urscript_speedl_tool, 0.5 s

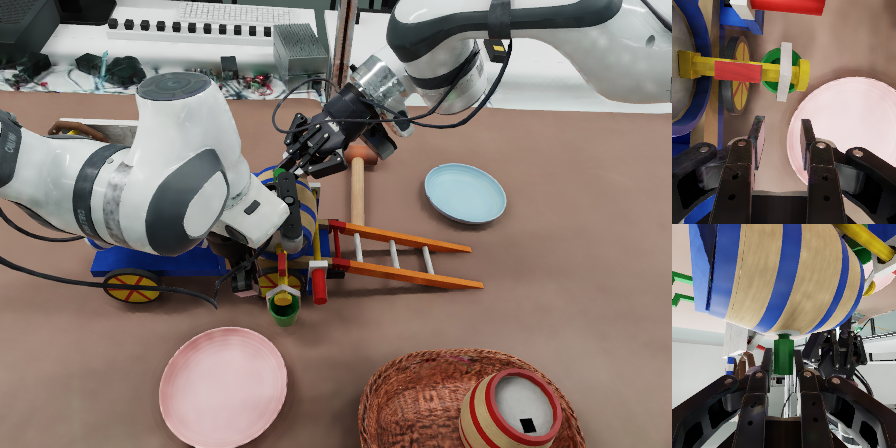R -31 493 534, -68 57 -45, 57 3 -82, 20. L -69 589 389, 18 98 4, 18 1 -98, 28. Camera 745, 8 75 66, 99 -10 0

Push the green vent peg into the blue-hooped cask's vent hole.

speedl(in_tool([0.017, 0.000, 0.009, 0.00, 0.00, 0.00]), a=5) # right
rq_move(255) # right
speedl(in_tool([-0.001, 0.000, -0.001, 0.00, 0.00, 0.00]), a=5) # left
rq_move(170) # left
